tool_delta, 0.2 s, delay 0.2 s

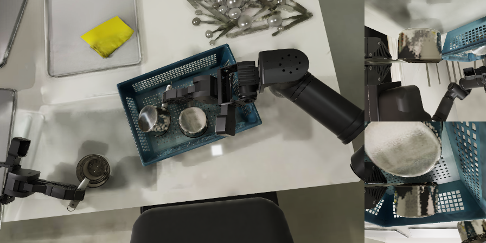R -121 819 240, -83 56 2, -56 -83 1, 4. L -340 764 -27, 96 17 -20, 13 -97 -20, 8. Camera 857, -9 97 20, 100 9 0

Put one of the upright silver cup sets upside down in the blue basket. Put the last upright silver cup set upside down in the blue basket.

R500496497504499500523 L504511499506508523492
